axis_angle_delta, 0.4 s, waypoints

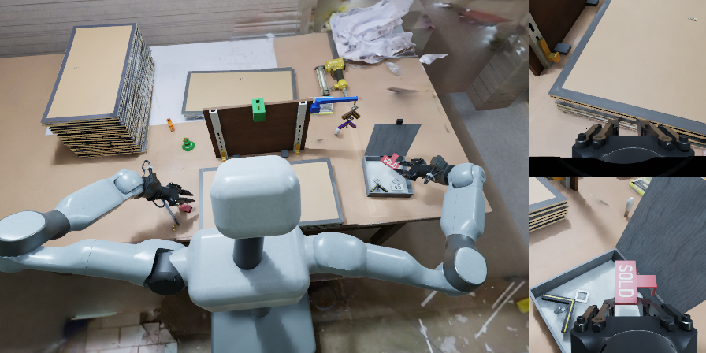R 397 -642 96, 58 31 -75, 68 -68 25, 34. L 344 226 87, 15 -60 -79, -97 -25 0, 27. Camera -193 -37 1215, 47 -3 -88, -9 -100 -1

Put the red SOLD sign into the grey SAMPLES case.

right position: 0.3 0.3 -1.1; rotation: 0.35 0.87 0.36 0.1; gripper: 0.0
left position: 0.0 0.0 0.0; gripper: 2.7
